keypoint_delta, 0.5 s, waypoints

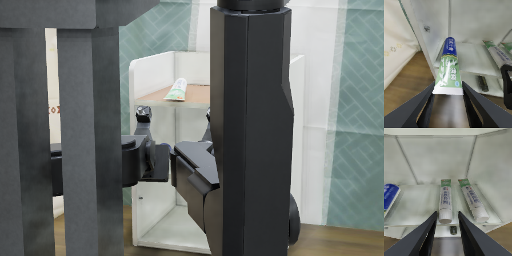R 62 338 1292, 30 32 90, 95 0 -32, 41. L -84 344 1279, 13 44 89, 99 -2 -14, 50. Camera 532, 0 20 98, 100 0 0

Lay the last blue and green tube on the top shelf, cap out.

R546503432420501498471504522 L499463431514493485599490489
